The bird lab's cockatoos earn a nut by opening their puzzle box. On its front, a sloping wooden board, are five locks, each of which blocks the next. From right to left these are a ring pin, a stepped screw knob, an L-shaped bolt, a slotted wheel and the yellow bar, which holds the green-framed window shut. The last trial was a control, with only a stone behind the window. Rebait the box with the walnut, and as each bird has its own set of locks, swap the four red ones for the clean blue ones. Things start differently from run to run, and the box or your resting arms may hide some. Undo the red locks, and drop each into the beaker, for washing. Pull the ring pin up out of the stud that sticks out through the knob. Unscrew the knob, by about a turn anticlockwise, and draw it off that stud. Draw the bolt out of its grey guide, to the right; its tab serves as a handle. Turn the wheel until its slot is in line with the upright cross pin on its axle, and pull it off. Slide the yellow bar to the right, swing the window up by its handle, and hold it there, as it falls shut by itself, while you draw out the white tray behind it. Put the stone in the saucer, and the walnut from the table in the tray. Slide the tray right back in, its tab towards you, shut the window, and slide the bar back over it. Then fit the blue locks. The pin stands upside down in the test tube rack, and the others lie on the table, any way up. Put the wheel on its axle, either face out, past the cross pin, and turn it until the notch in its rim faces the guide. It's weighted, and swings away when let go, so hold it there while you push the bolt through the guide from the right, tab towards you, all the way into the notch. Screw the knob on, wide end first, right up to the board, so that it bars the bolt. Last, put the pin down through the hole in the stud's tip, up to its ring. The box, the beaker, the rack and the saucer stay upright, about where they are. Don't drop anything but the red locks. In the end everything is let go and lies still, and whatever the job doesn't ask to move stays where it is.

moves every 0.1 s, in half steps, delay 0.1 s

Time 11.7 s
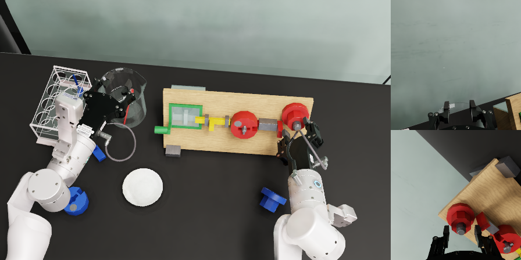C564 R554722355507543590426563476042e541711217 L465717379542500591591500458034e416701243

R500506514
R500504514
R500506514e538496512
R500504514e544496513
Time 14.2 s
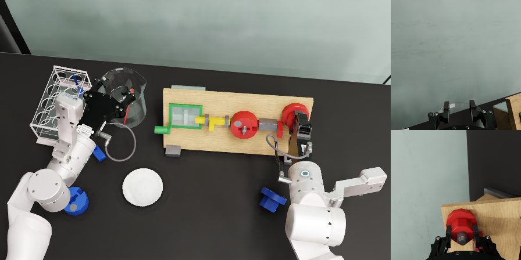C564 R554724359507542590503590457034e571705223 L465717379542500591591500458034e416701243

R500500498495464424500
R500498498493464424500
R500498498493464424500
R500498500495464426500
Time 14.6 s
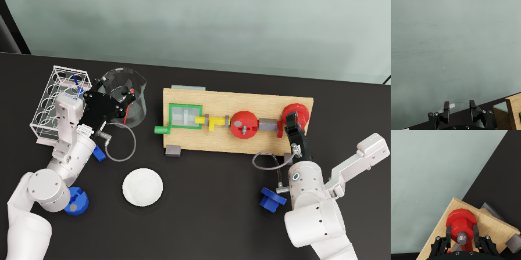C564 R554724358506543590553575461034e582699225 L465717379542500591591500458034e416701243

R500500500495464426500
R500500498495466426500
R500500498495466426500
R500500498495464424500
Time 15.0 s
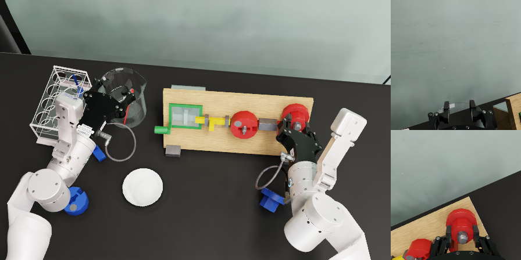C564 R554724358507543590594527480034e590690229 L465717379542500591591500458034e416701243

R500498500495464424500
R500498500495464426500
R500498500495464426500
R500498498495466426500
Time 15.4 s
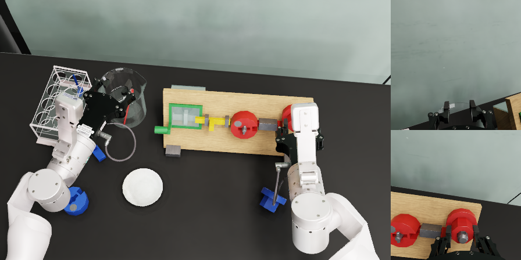C564 R554724358506542590598479503034e594683233 L465717379542500591591500458034e416701243

R500498498495466426500
R500498500493464426500
R500498500493464426500
R500498498495464426500e507456521
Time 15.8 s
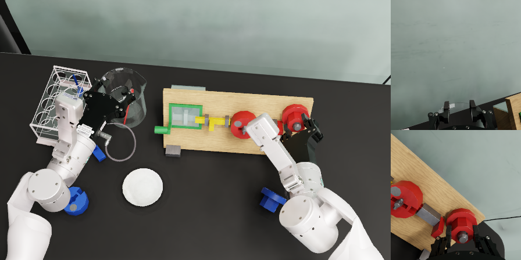C564 R554724358506543590569433527034e597673237 L465717379542500591591500458034e416701243

R500498498495464424500e503454522
R500498498495466426500
R498498500495464426500
R498500500495464426500
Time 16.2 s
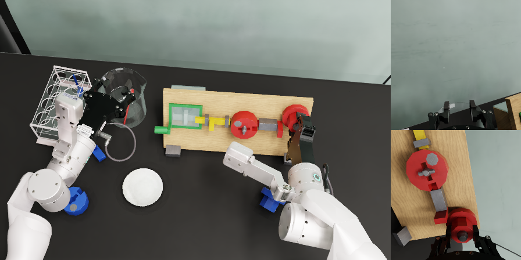C564 R555723358506543590516410541034e598663242 L465717379542500591591500458034e416701243

R498498500495464424500
R498500498495464424500
R498498498495464424500
R498500498493464424500
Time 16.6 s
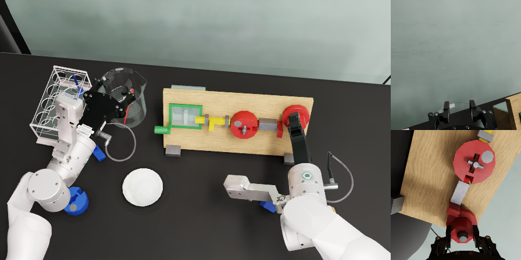C564 R555723358506543590450423540034e593648249 L465717379542500591591500458034e416701243

R498500498493464426500
R498500498495464424500e468458520
R500500498495464424500e470468516
R498500498497480458500
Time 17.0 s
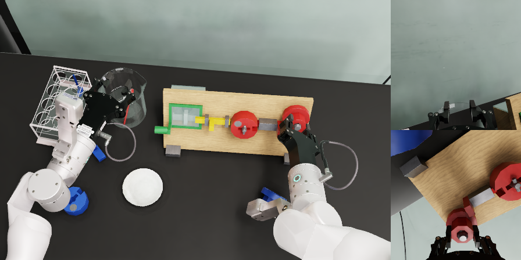C564 R554723357506543590413458526034e587639254 L465717379542500591591500458034e416701243

R498502498499494488500
hold
hold
R497498494500500500490
R499496488
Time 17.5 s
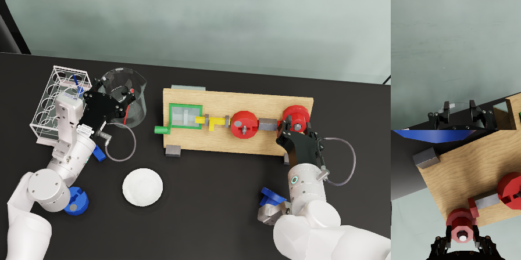C564 R554723357507543590408469522034e585637255 L465717379542500591591500458034e416701243

R499496488
R499500494e519514490
Re517516492
hold
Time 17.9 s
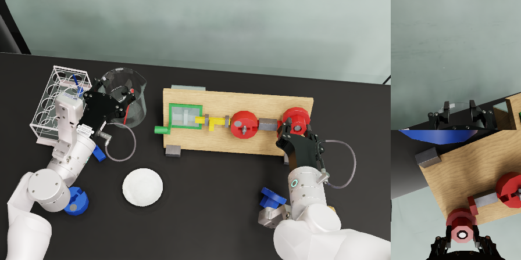C564 R554722356506542590407469521034e587637254 L465717379542500591591500458034e416701243

hold
hold
R497490476 L506496469504500503537
R496480454 L513490438507500507537
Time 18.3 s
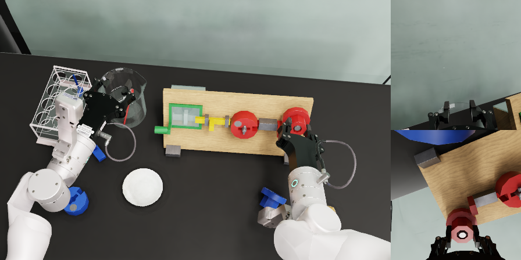C564 R554722355507543590408469522034e588637253 L465717378542499591591501458040e415702241

R493472440 L519492407509500509526
R490468437496500502490e550492462 L520490397509500509508
R457468449481506523490e551502459 L523490390509502509500
R429464464465514543490 L523488390511502509500
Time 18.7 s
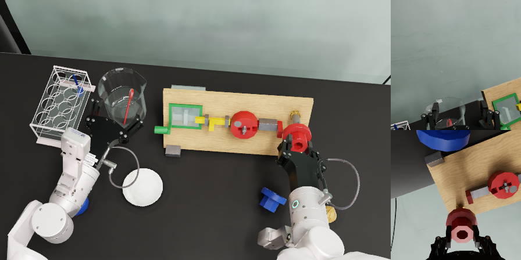C564 R552718343507547588409468524034e593633249 L469713361541495591591509459071e409706228

R402452476462512549490 L523490390511502509500
R407450481464514549490 L523490392511502509500
R409454481462516549490 L521488393509500509500
R409454481462516549490 L523488390509500509500
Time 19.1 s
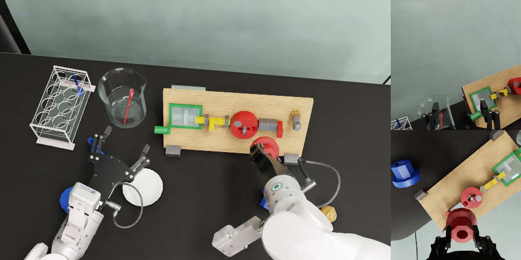C564 R535713336495572569427450547034e596633246 L473710340542489590590519461071e402707214

R407454481462514549490e491522511 L536488395514500512500
R409458481462514549490e488528516 L544490402518500516500
R413462480462516549490 L571492435527502521500
R413464480461514547490 L593496467533502526500
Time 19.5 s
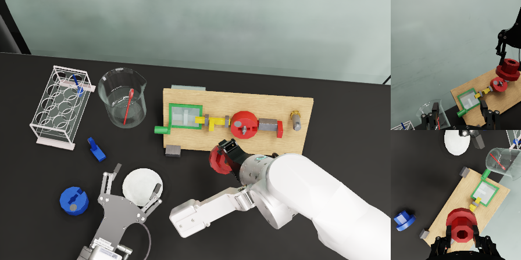C564 R514705329470585543456447573034e594637249 L483706319544481588586538466071e401707205

R434470486470512536490 L588496493531500522500
R453478492479508527490 L571498505524500517500
R477488497490504513490 L537500508513498510500
R494494503 L511500505
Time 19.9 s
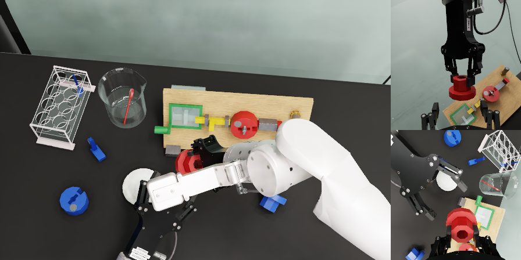C564 R504701326456584531470453583034e592640251 L496706318547472584580553473071e408710208

R498496502
R498498502
R500498502
R500496502
R500496504
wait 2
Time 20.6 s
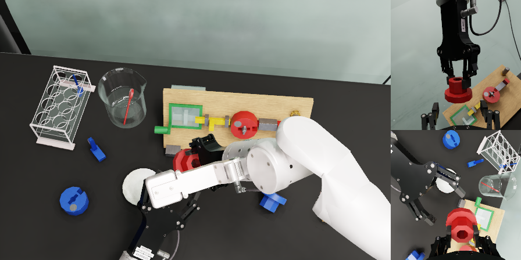C564 R504700327455584531471453583034e591640251 L497706319546471584580554474071e409710209

hold
hold
L508496513498502498500
L513492525
L513488527
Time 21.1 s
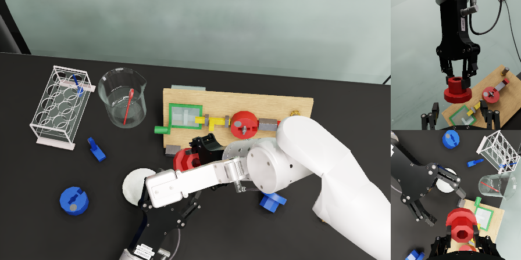C564 R504700327455584531471453583034e591640251 L498705321547472584580553473071e410711210

L511490521500500498500
L505496511
L505496509
L507496511
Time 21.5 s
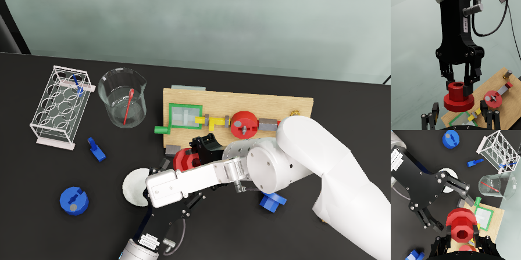C564 R504700327455584531471453583034e591640251 L499704324547471584580553473071e412711213

L508494515
L508496515
L508494513
L505496509
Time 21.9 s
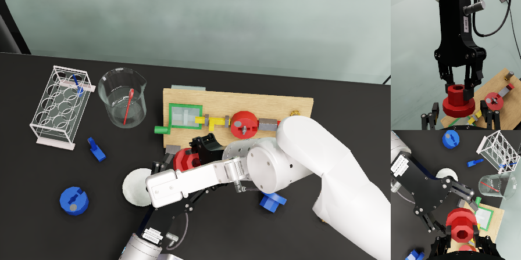C564 R504700327455584531471453583034e591640251 L501703326547471584580553473071e413711215

L500498504500500498472
L500500502500500498472
L500498500500500498480
L502500500500502500490
